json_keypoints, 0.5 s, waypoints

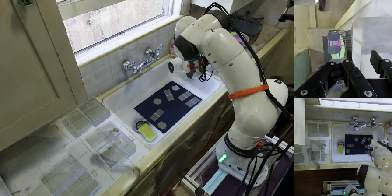R 461 -479 108, -21 -96 -19, 4 19 -98, 37. Camera -49 565 868, 51 -46 -73, -67 -74 0
{"arm": {"points": [486.2, -363.7, 131.7, 459.6, -484.0, 136.2, 461.8, -473.2, 80.6]}}

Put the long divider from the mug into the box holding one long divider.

{"arm": {"points": [480.8, -378.3, 136.6, 454.1, -498.5, 140.9, 456.2, -487.7, 85.5]}}
